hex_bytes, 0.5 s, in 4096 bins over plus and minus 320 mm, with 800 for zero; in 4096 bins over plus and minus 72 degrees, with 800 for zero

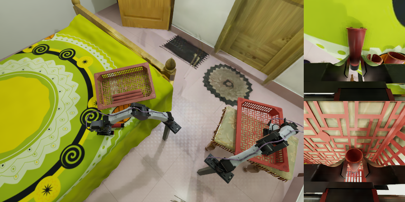R 893 1182 281, -1 100 1, 95 1 -30, 47. L -362 1200 368, -35 94 -1, -3 0 100, 34. Camera 1220, 0 87 49, 100 0 0

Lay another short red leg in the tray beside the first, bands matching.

7FF7FD7A98008008007FB82A8067597F87FC803FFF
